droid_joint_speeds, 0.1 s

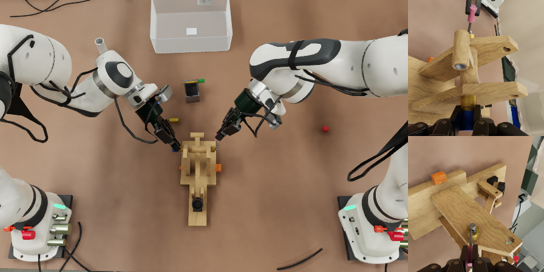R joints 92 4 -43 -140 74 126 98, 209 -52 194, -46 61 -65, -80 2 59, 9. L joints -42 11 -2 -139 -71 116 86, 186 86 162, -64 -58 -51, -64 3 77, 20. Camera -239 -15 1154, 42 1 -91, 0 -100 -1

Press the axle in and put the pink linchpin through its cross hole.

[0.01, -0.02, 0.00, -0.01, -0.01, 0.01, 0.01, 1.00, 0.00, 0.00, 0.00, 0.00, 0.00, 0.00, 0.00, 1.00]
